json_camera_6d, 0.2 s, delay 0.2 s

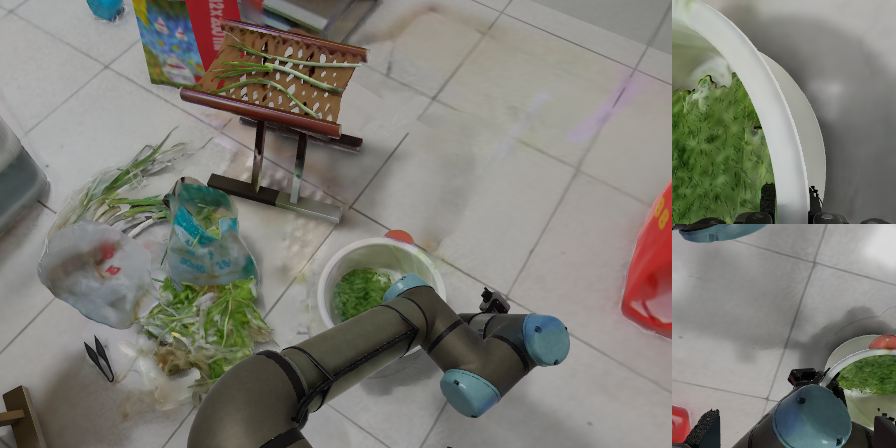R 175 286 655, 18 3 98, -94 -29 18, 87. L 175 211 1094, -42 13 90, 66 72 21, 17. Camera 1139, 0 -49 -87
{"right": {"position": [0.175, 0.286, 0.655], "rotation": [-0.288, 0.957, 0.020, -0.940, -0.287, 0.183], "gripper": 0.087}, "left": {"position": [0.175, 0.211, 1.094], "rotation": [0.617, -0.683, 0.390, 0.664, 0.718, 0.206], "gripper": 0.017}}

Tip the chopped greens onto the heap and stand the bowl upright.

{"right": {"position": [0.175, 0.286, 0.655], "rotation": [-0.288, 0.957, 0.020, -0.940, -0.287, 0.183], "gripper": 0.088}, "left": {"position": [0.175, 0.210, 1.091], "rotation": [0.618, -0.683, 0.390, 0.665, 0.718, 0.205], "gripper": 0.000}}
